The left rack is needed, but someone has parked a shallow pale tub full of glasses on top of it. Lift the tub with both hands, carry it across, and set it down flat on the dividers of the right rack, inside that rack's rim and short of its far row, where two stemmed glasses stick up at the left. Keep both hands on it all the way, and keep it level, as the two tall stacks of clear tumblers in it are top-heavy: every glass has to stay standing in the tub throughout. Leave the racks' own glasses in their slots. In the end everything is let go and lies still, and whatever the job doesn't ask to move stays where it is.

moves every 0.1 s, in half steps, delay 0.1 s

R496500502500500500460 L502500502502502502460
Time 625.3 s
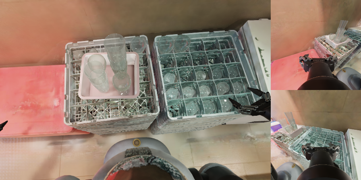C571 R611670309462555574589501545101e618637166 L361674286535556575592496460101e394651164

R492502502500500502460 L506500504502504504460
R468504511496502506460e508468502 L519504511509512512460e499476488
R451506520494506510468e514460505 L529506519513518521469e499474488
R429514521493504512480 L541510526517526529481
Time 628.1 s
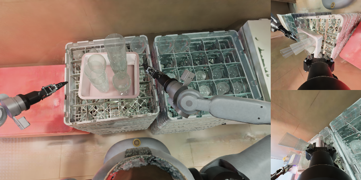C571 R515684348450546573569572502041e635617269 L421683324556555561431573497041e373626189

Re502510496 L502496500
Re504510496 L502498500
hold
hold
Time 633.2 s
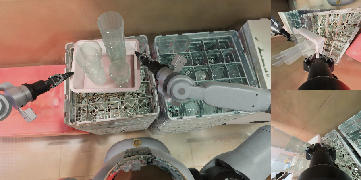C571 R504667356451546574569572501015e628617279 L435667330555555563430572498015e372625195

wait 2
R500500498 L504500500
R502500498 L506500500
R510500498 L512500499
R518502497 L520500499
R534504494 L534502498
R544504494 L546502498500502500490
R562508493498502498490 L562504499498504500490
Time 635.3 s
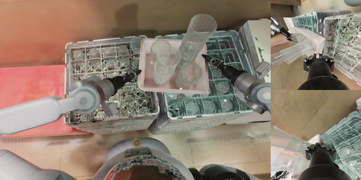C571 R584667351458546578570571497015e643624207 L513667332560555558431572502016e382613263

R636512492498506504490 L634504504504508500490
R622520491498506504490 L620510505504506500490
R612524491498506506490e498478490 L610514507
R594534494498506506490e502472502 L592520508502504500490
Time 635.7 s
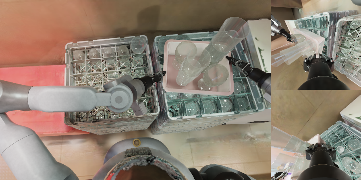C571 R610669350460546580571571495015e641624200 L539670331562555555431572505016e403613287

R584540492496506504490 L582524508e574538549
R566540495496504504490 L565528511e560544535
R554546494496504504490 L552530510504502500490
R536544496498504504490 L534528510
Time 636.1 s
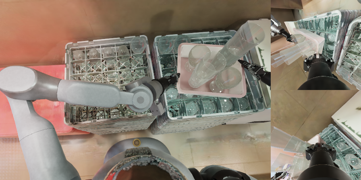C571 R626676349461546580570571494015e641621201 L555677332563556554431572506016e418619297

R526544495498504504490e505482516 L526528509
R514538497496502504490e505482516 L516524507e508542504
R508532496496502504490 L508520508e500546498
R502524498498502506490 L502512508
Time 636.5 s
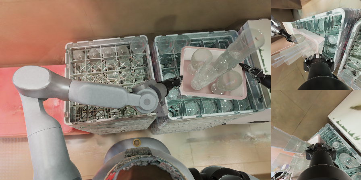C571 R631683349462546580571571493015e642619204 L559684332563556554431572506016e423625299

R500524496498502506490 L502508508
R500522496 L500506508
R502520496 L502508506
R500522496 L500512506e496522496
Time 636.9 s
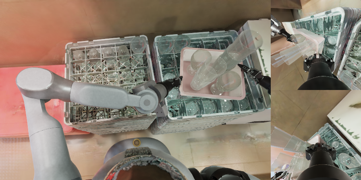C571 R631686349461545580570571493016e643619206 L559686332563556554431572506015e423628299

R498522494 L500514504e496524496
R496518494 L498514502
R494518494 L496516500
R494516494 L496516500
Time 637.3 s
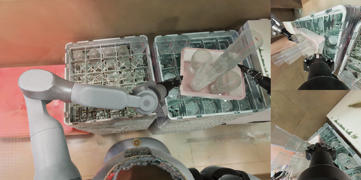C571 R632687349462545581570571493016e643619206 L560686333564554555432573507015e423631299

R494516492 L496516500
R494516492 L496516500
R494516492 L496516500
R494516492 L496516500
R494516492 L496516500
R494516492 L496516500
R494516492 L496516500
R494516492496502504526 L496516500500502502526
R494516492496502504526 L494516500500502502526
R496516490494502504521 L492516498500500504522
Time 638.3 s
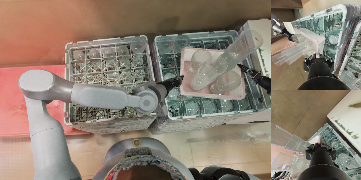C571 R631686350461544581569572495027e643619206 L560686333565553555432573508026e423631299

R509526488492504500506 L492516496498500504507
R517514485494502500500 L484508493
R521502483 L478496493
R541474474 L460470490
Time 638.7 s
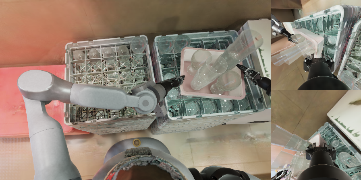C571 R631687348460545580568573493040e643619205 L559686333564554554432573508041e421630298

R554454464 L443452483
R562450463500504498519 L441446481500500500519
R557452465500504498519 L445452478500500500519
R537470478500502500529 L463470486500500502528
